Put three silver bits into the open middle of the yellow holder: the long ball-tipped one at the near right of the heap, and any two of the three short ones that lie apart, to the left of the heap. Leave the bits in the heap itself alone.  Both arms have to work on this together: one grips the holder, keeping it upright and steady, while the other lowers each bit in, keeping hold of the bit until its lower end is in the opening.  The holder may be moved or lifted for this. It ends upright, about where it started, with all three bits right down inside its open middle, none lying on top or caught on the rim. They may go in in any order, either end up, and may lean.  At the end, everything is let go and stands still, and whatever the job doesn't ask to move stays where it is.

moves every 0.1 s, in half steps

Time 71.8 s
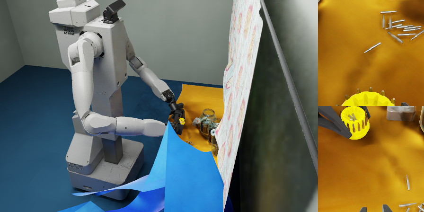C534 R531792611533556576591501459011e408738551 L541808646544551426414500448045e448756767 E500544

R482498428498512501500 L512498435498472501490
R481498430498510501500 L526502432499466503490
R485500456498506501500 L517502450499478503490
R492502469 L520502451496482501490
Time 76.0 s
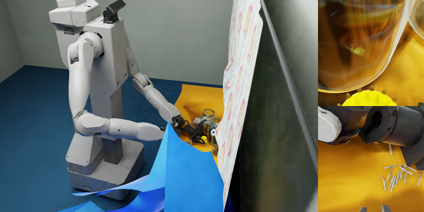C534 R527791597539557573588501453011e401735546 L579823616583551476472500404069e460758700 E500544

L498500501500500500505
hold
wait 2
L480478504
L461458511
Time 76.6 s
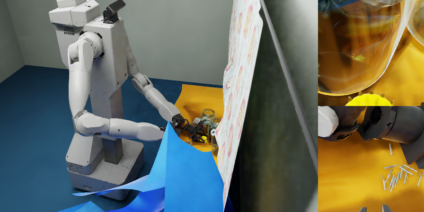C534 R527791597539557573588501453011e401735546 L578818616583550476472499404072e459759702 E500544

L441440518502500506500
L425440523505500515500
L435444520503500516500
L449448513500500513500
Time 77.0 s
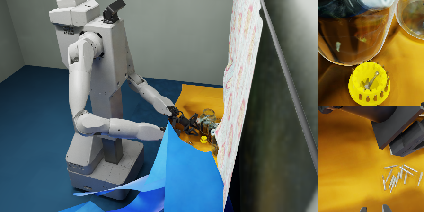C534 R527791597539557573588501453011e401735546 L566807619578558477472500404072e450764710 E500544

L471476508501500508500
L491492503
L497506503
L499504503
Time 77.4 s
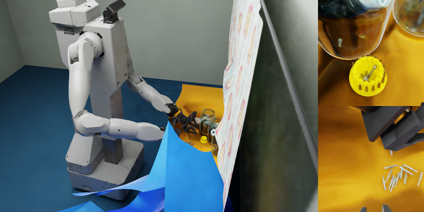C534 R527791597539557573588501453011e401735546 L564804620577559477472499404072e448764711 E500544

hold
hold
hold
hold
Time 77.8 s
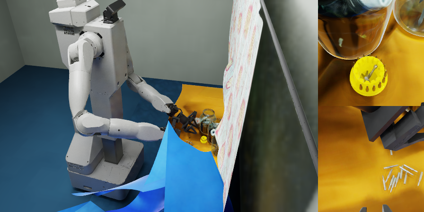C534 R527791597539557573588501453011e401735546 L564804620577560477472499404072e448764711 E500544

hold
hold
hold
hold
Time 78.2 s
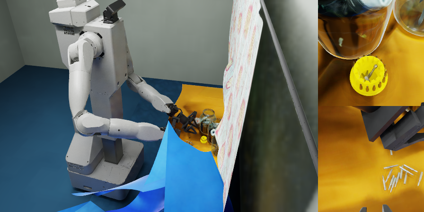C534 R527791597539557573588501453011e401735546 L564804620577560477473499404072e448764711 E500544

hold
hold
hold
hold
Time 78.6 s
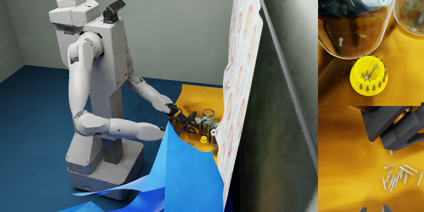C534 R527791597539557573588501453011e401735546 L564804620577560477473499404072e448764711 E500544

done
